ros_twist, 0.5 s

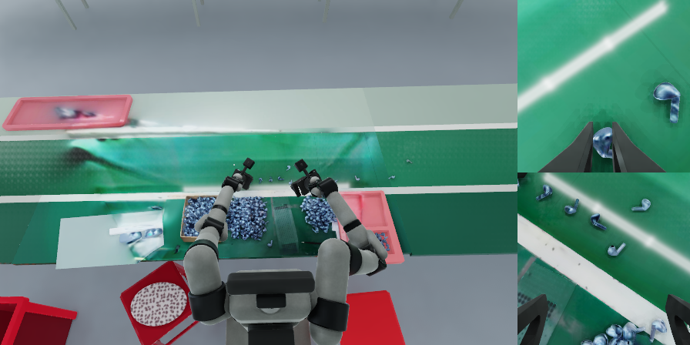R 527 -169 132, 52 33 -79, 55 -84 1, 88. L 628 69 16, 50 -39 -77, -61 -79 0, 13. Camera -118 13 1260, 53 0 -85, -3 -100 -2

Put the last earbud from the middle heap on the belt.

right_twist: {linear: {x: 0.000, y: 0.000, z: 0.000}, angular: {x: 0.00, y: 0.00, z: 0.00}}
right_gripper: {position: 0.089}
left_twist: {linear: {x: 0.002, y: 0.001, z: -0.004}, angular: {x: 0.00, y: 0.00, z: -0.01}}
left_gripper: {position: 0.038}
